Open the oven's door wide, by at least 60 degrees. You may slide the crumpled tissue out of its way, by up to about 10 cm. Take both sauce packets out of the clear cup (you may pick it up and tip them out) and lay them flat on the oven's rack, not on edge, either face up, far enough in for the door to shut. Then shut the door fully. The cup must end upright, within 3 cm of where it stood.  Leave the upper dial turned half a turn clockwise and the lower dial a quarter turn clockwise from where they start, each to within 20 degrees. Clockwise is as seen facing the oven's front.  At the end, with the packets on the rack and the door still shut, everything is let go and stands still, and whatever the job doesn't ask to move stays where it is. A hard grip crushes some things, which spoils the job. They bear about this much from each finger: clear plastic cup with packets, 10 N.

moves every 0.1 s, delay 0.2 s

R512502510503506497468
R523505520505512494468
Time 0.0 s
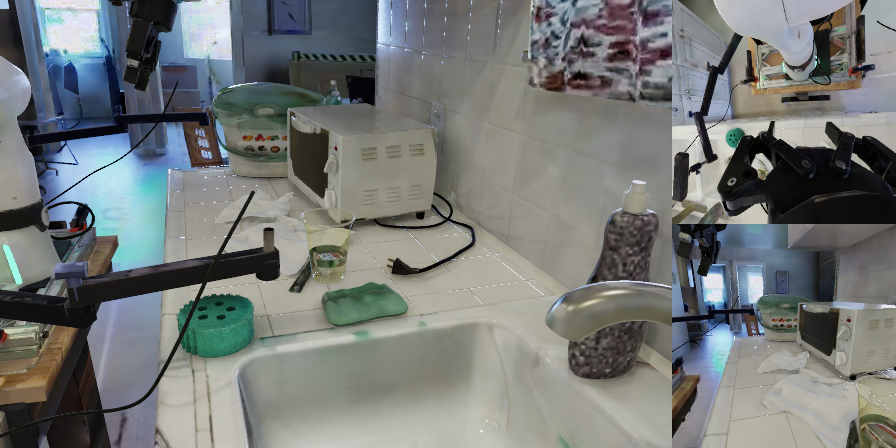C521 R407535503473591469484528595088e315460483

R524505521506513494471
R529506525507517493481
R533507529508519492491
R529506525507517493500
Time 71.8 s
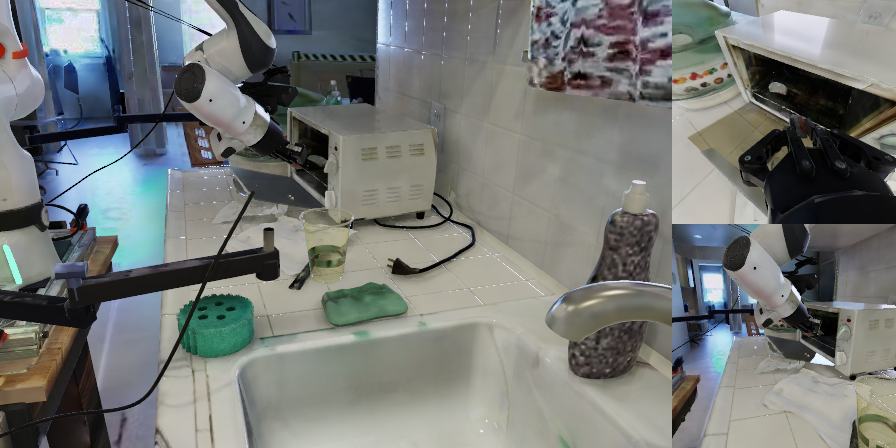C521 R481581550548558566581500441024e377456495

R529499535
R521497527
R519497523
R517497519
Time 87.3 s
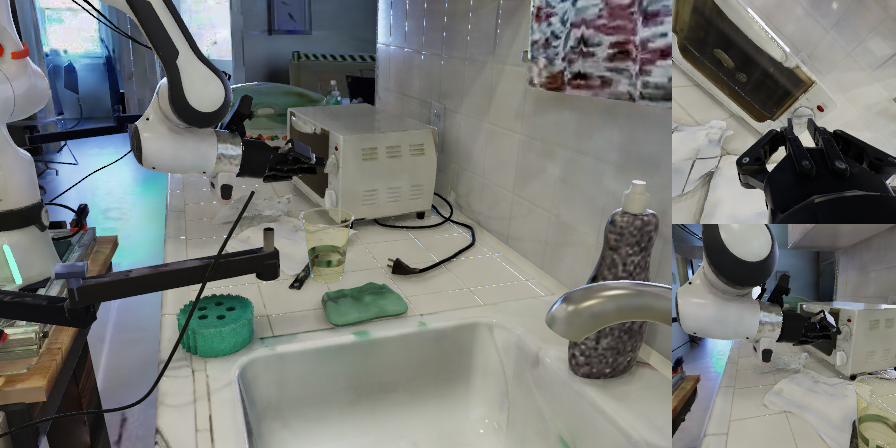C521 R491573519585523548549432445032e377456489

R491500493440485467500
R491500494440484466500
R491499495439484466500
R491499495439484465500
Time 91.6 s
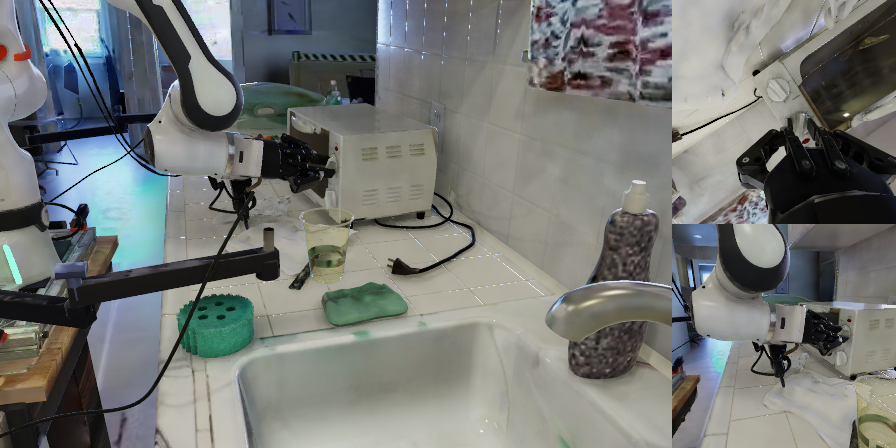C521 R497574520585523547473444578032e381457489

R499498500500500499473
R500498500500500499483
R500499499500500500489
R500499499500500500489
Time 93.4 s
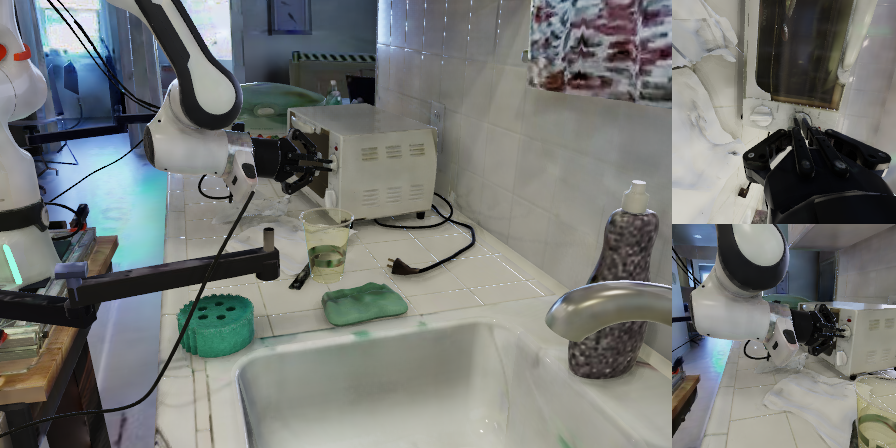C521 R497573521585521547519402510011e381457489

R500503497572519542490
R500503498574519543490
R500504498575519544490
R500504499576519544490
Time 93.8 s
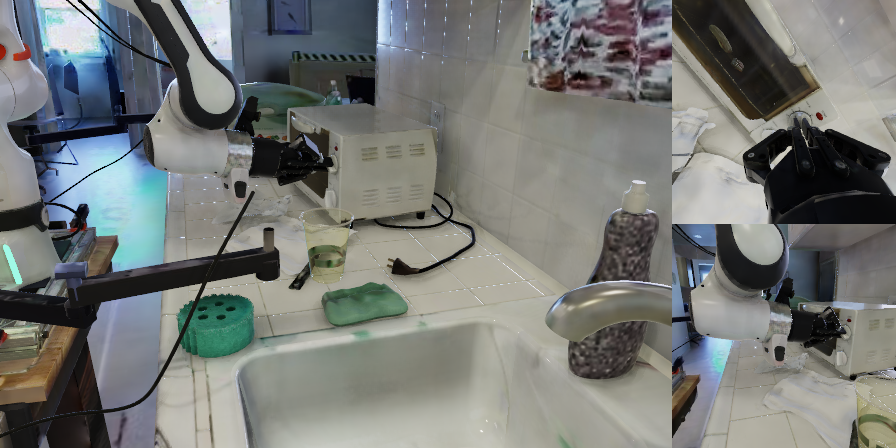C521 R497573520586520547546429447011e380457489

R500505499578519545490
R500505500580519546490
R500505500581520547490
R500505501563515537490
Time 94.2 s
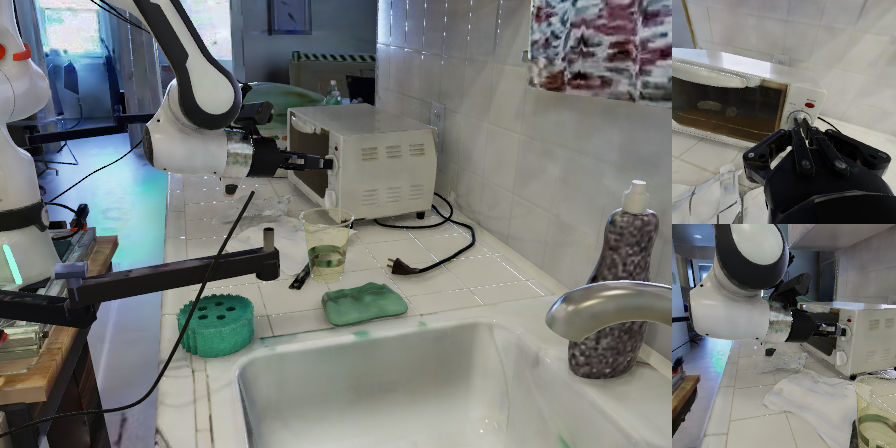C521 R497572520587520546548492413011e380457488

R500505502545510527490
R500505502528505517490
R500505502515502510490
R500505503509500507490
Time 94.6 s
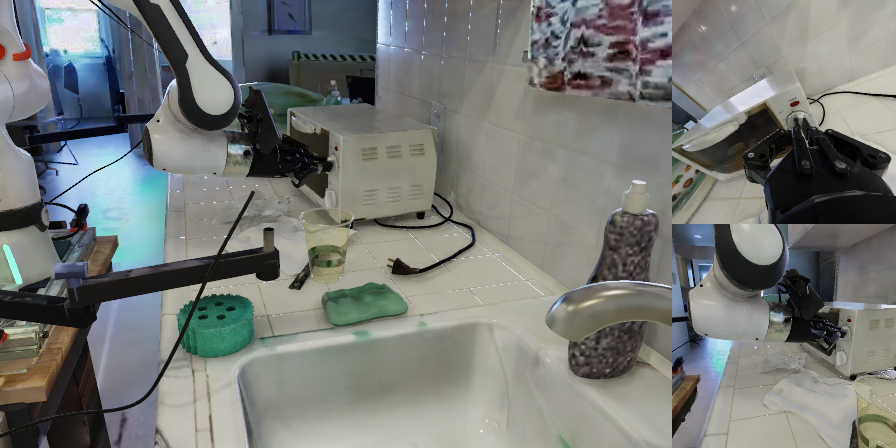C521 R497572519587521545530550419011e380457488

R500505503506500505490
R500505503505499505490
R500505503504499504490
R500505503502499503490
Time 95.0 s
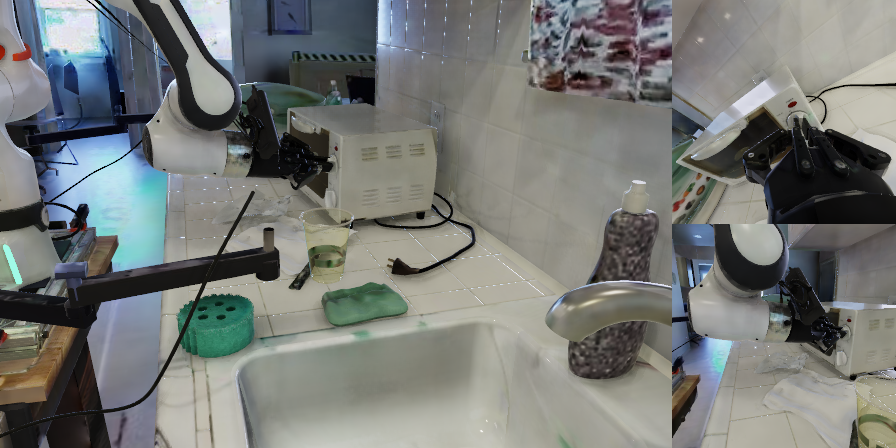C521 R497572519587521545527557423011e381457488

R500505503
R500505503
R500505503
R500505503
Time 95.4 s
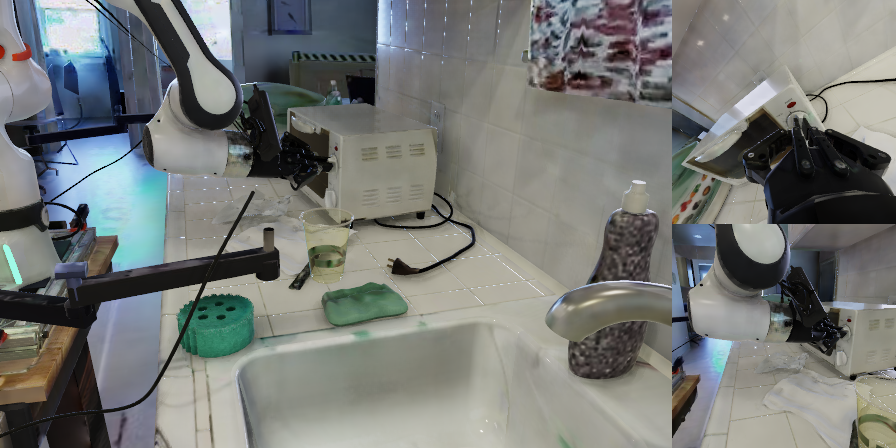C521 R497572519586521546526560424011e381457488

R499504502499499501521
R498504501499499501521
R493502499499499501519
R492496494500501499510
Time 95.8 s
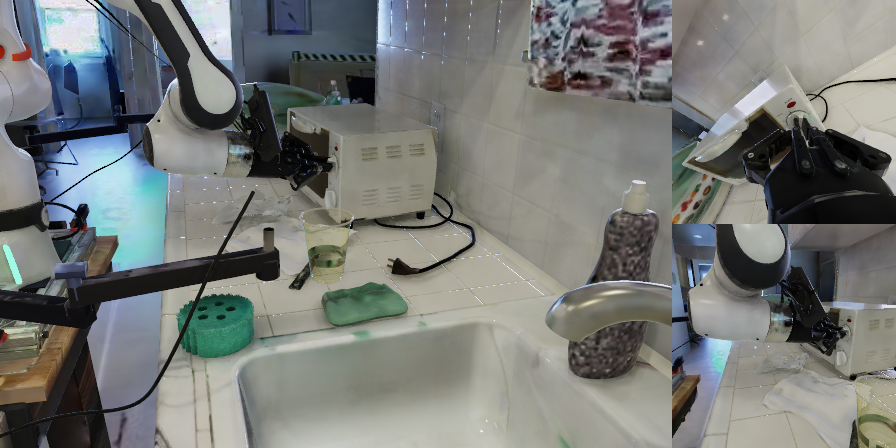C521 R496573519586522547525560424017e381457488

R489498491493499495500
R485502490486497491500
R487505490479495487500
R491508491476494486500
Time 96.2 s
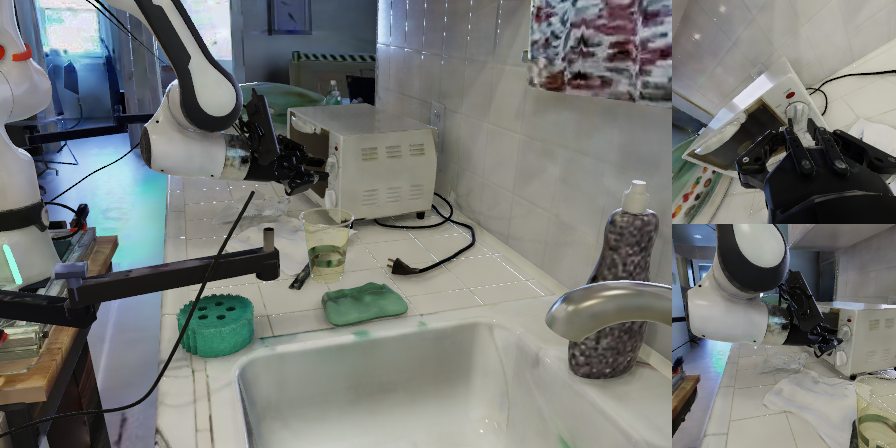C521 R494576520584525548526559423032e381457488

R496510492475493486500
R499512493474493486500
R501516493473493487500
R502518494472493487500
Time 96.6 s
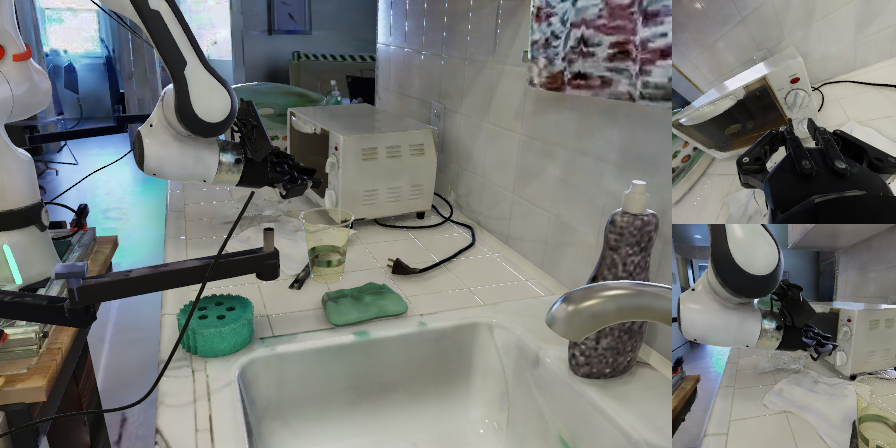C521 R490580519583528548536539415032e382457487

R504519495472492488500
R506519496472492488500
R508519496472492488500
R508519496473493488500
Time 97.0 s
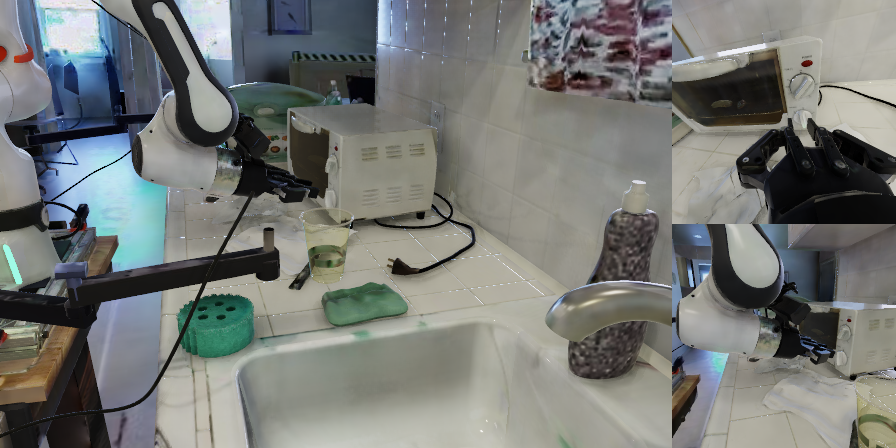C521 R488586519582532548546514412032e385459487

R509514496479496490500
R513507497486499493500
R516502497492501495500
R519498497495502495500
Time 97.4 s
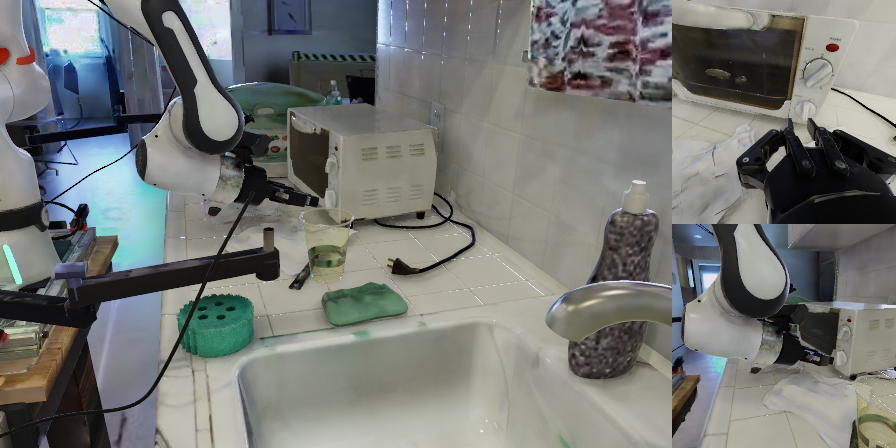C521 R488592519580537548554491416032e388461487

R519497497496502496500
R519498497496503496500
R518498498496503496500
R518498498496503496500
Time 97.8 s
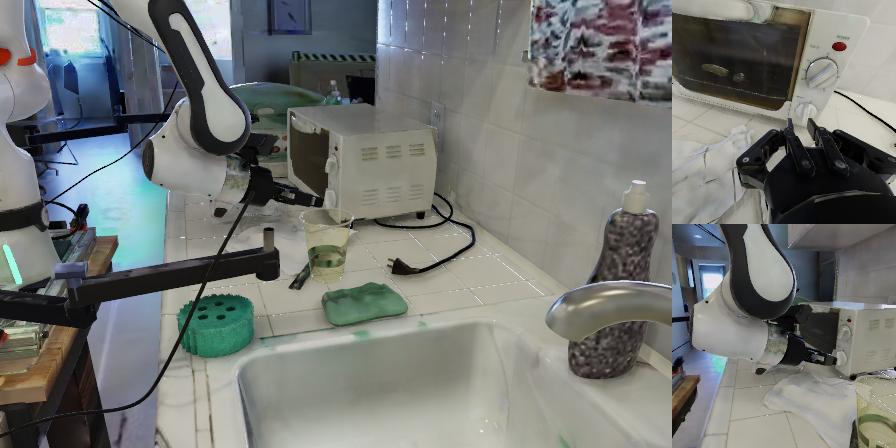C521 R491593520580537548555488417032e390462487

R516498497496503496500
R513498496497503497500
R511498495497503497500
R509498494497503497500
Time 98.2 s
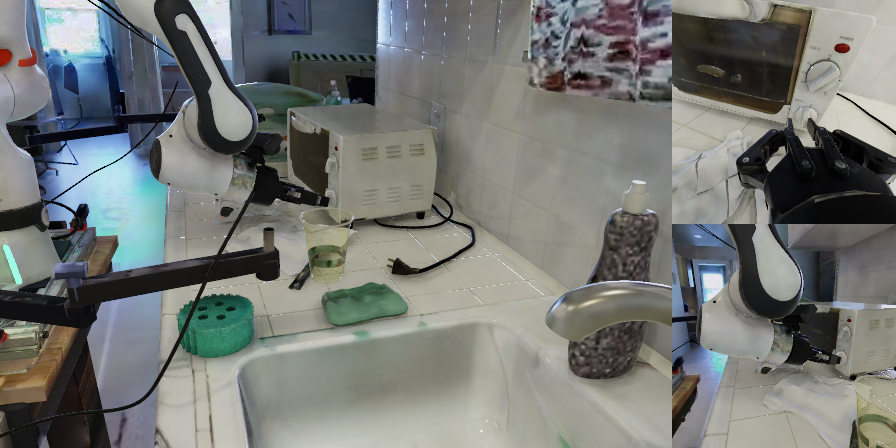C521 R493593521580537548555488417032e392462487

R508498494497503496500
R508497494497503496500
R507498496497502497500
R505498497498501498500
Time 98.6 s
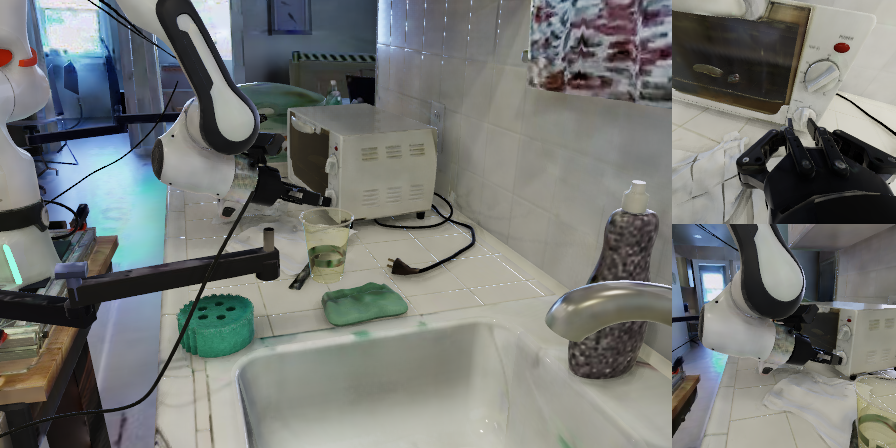C521 R494593521580537547554487417032e392463487

R503498499
hold
hold
hold
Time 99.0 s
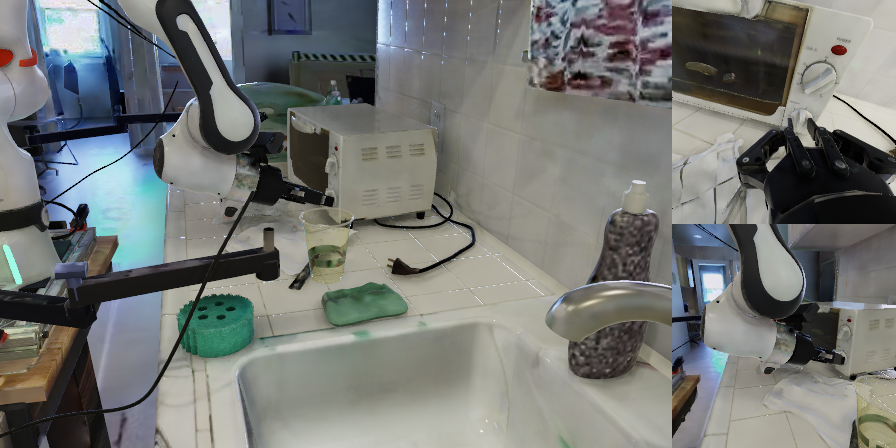C521 R496592520582537545553484417032e392463488

R500499500501500499469
R500499500501500499469
R500499500501500499473
R500500500501500500483
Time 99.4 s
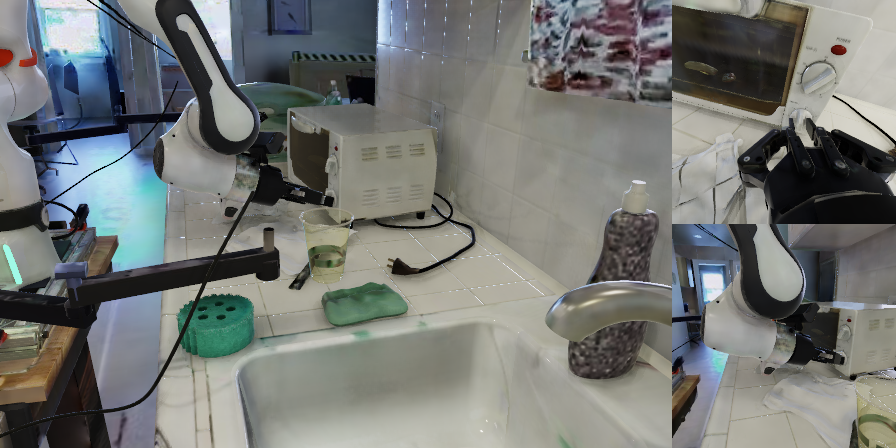C521 R496592520582536545553484417023e392463488

R499500501501500500490
R499500501501500500490
R499500501501500500490
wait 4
R499500501519508510490
R499500501538516520490
R499500501554523529490
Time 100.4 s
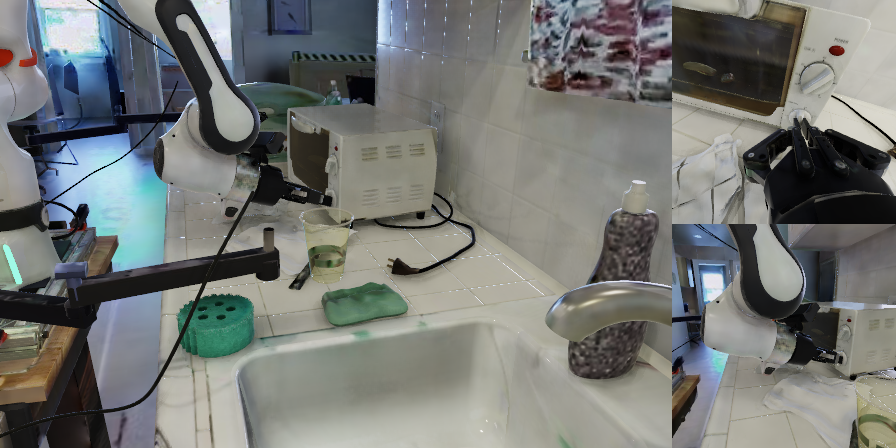C521 R496592520582536544552485416011e392463487

R499500501561527533490
R499500501565528535490
R499500500566528536490
R500501500567528536490
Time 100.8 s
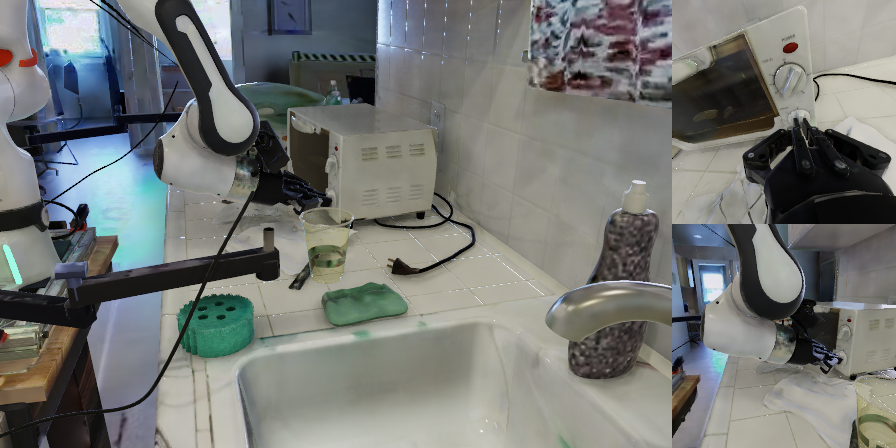C521 R496592520582536544531537412011e392463487

R500501499567528536490
R499501499548520526490
R499502499530512516490
R500502499516506509490
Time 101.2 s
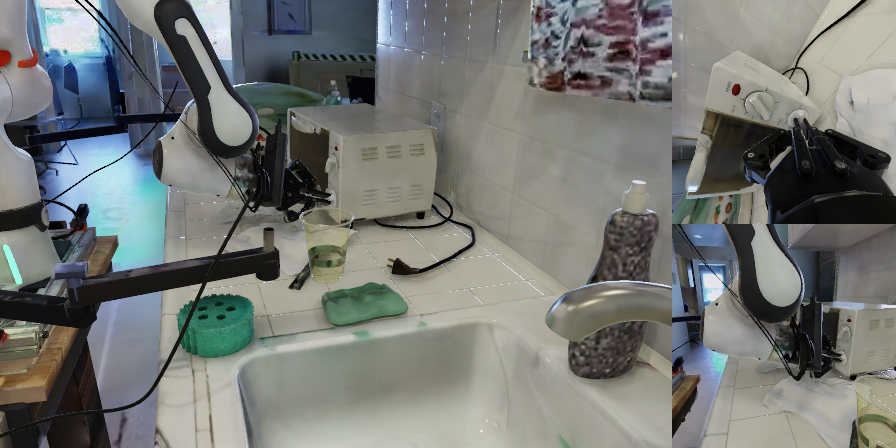C521 R496592520582536544489586450011e393463485

R500502499509503505490
R500502499506502504490
R500502499505501503490
R500502499504501503490
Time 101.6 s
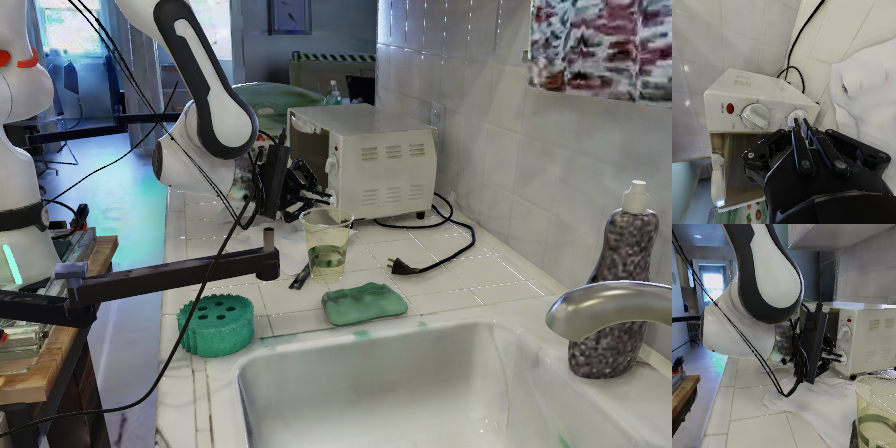C521 R496592520582536544479591466011e393463484

R500502499504501502490
R498501498504501502514
R497501498504501502510
R493499495504501502509
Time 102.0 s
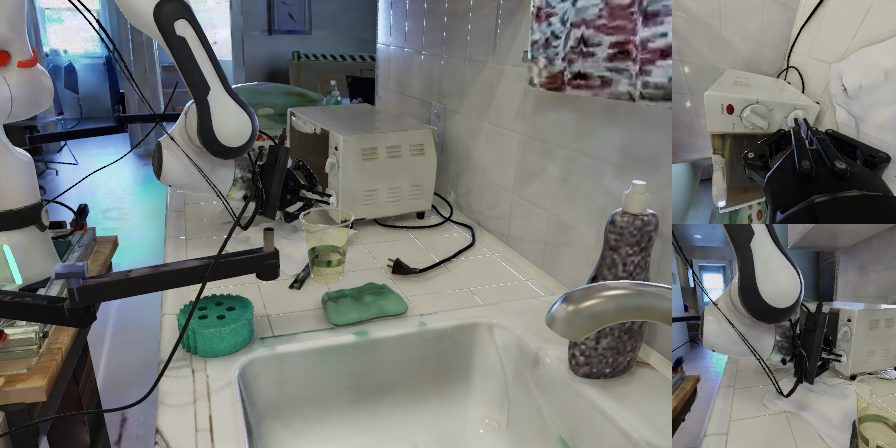C521 R496592520582536544478592466011e393463484

R489495494503500502500
R480483490503500501500
R469472486503500501500
R463460483503499501540
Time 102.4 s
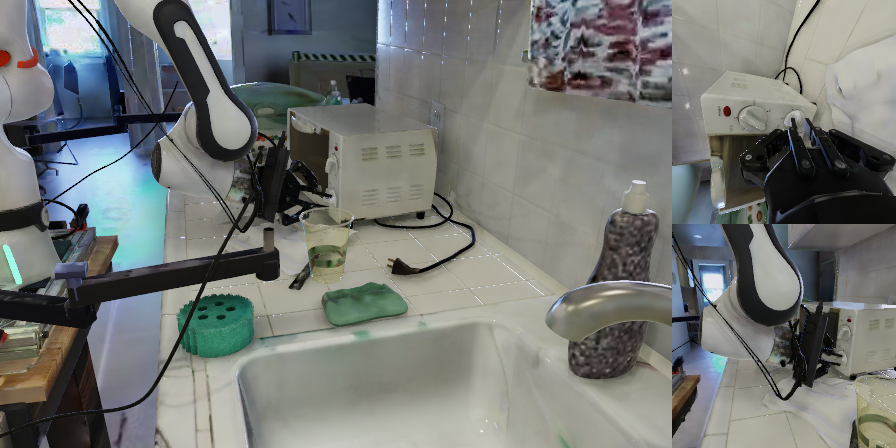C521 R495593519583536543477592467021e392463484

R460450484503498500540
R459446486502498500536
R458447487502498500526
R464461491501498501517
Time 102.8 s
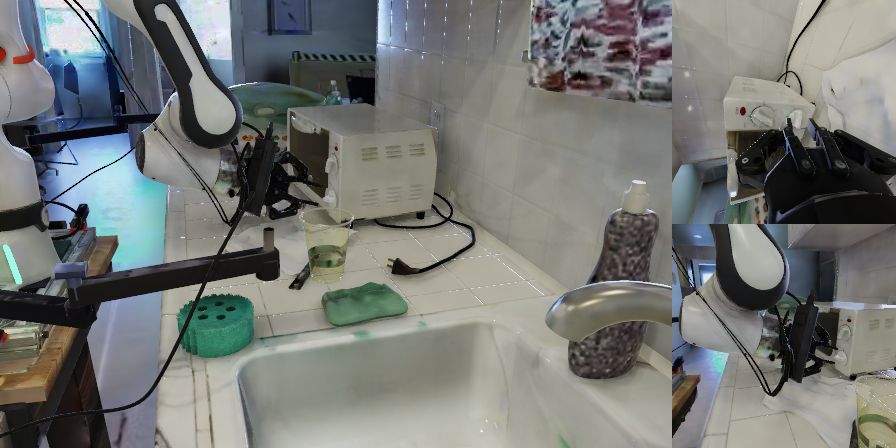C521 R490586514583536543476592469038e384459486

R472475493500498502508
R479486496
R485494498500498503500
R488498499501498503500
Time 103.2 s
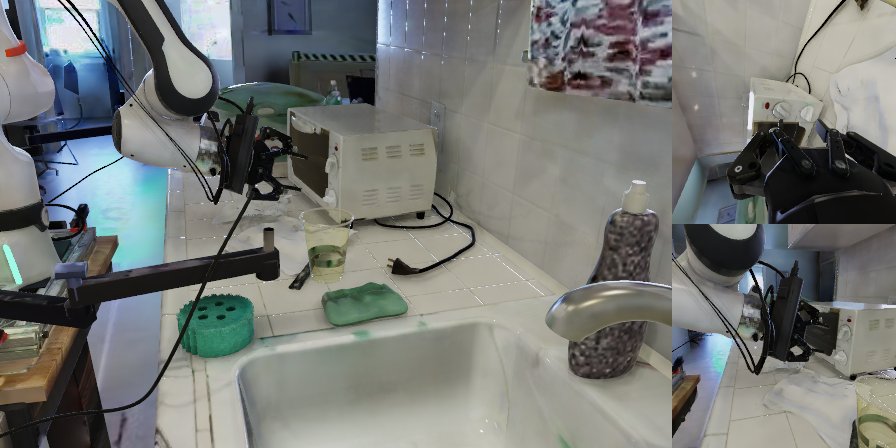C521 R484575512584534543478593469060e370454490

R489499500501498503500
R491498499
R494497499
R496496500
